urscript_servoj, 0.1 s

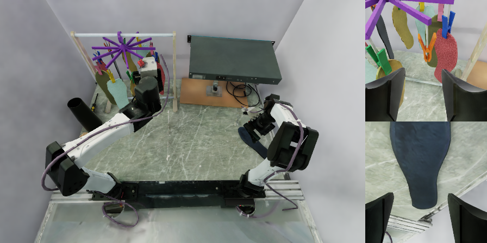R joints -20 95 66 -58 -2 -54, 258 -421 76, 7 2 -100, 56 -83 2, 73. L joints -42 83 72 10 -54 0, 399 133 359, 98 21 -1, 21 -98 -1, 49. Camera -123 6 856, 52 -3 -85, -2 -100 2
servoj([-0.3423, 1.6664, 1.1561, -1.0077, -0.0355, -0.9404]) # right
rq_move(37) # right
servoj([-0.7316, 1.4417, 1.2534, 0.1693, -0.9393, -0.0013]) # left
rq_move(109) # left

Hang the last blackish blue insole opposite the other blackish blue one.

servoj([-0.3596, 1.7059, 1.1512, -1.0352, -0.0037, -0.9610]) # right
rq_move(36) # right
rq_move(108) # left
